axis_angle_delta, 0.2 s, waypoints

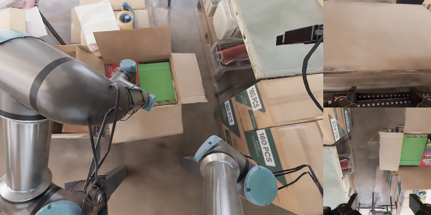R 377 -367 837, 48 2 -88, 0 100 2, 87. L 406 116 226, -43 14 -89, 7 99 12, 88. Camera 162 30 1156, 24 -11 -96, -15 -99 8

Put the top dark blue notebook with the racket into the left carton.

left position: 0.3 -0.2 0.6; rotation: 0.40 -0.90 -0.18 12.1
